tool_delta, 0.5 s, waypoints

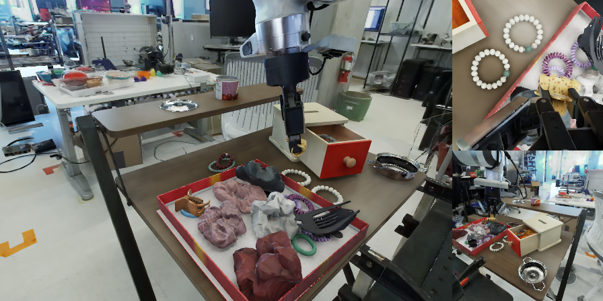R 139 212 446, 22 96 -19, -17 -15 -97, 22. Camera 336, 2 46 89, 100 -4 0

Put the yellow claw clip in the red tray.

R508543572500497513478
